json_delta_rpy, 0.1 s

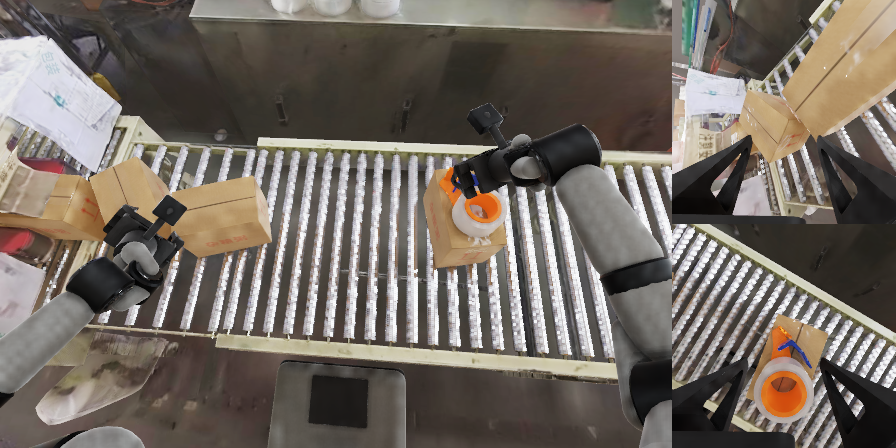R 572 -272 258, 39 21 -90, 49 -87 1, 88. L 442 377 228, 70 28 -65, -33 -68 -65, 79. Camera 200 -41 848, 39 6 -92, 6 -100 -4

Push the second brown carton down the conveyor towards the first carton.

{"right": {"position": {"x": 0.0, "y": 0.3, "z": -0.1}, "grip": 1.00}, "left": {"position": {"x": 0.7, "y": -0.7, "z": -0.1}, "rotation": {"roll": -0.4, "pitch": 0.0, "yaw": -0.2}}}
